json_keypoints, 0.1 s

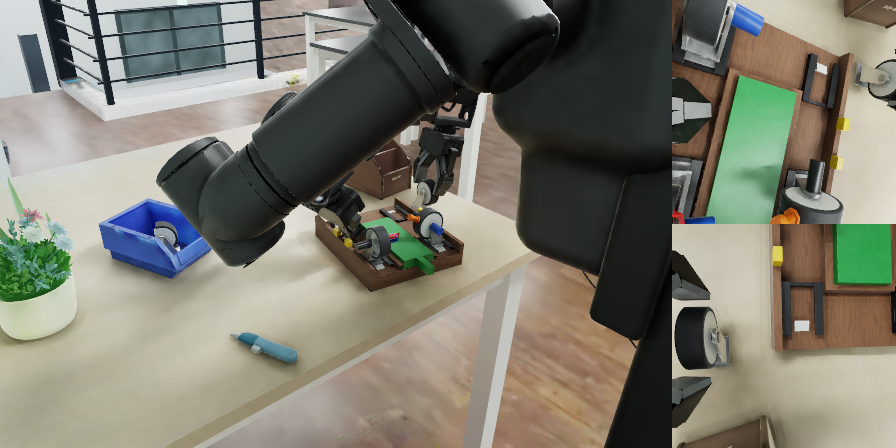R 412 -202 62, 4 22 -97, 98 -20 -1, 66. L 361 45 45, 4 -50 -86, -100 -7 -1, 0. Camera -322 627 551, 69 -54 -47, -62 -79 0
{"right": {"points": [407.3, -228.9, 179.0, 369.9, -193.6, 62.5, 453.6, -210.9, 61.8]}, "left": {"points": [356.0, 105.5, 149.1, 351.1, 44.6, 45.3, 371.1, 46.0, 45.4]}}

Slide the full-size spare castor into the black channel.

{"right": {"points": [409.2, -228.7, 200.3, 371.5, -194.0, 83.6, 455.7, -211.3, 82.9]}, "left": {"points": [354.5, 106.5, 145.6, 348.9, 46.4, 41.4, 368.9, 47.8, 41.4]}}
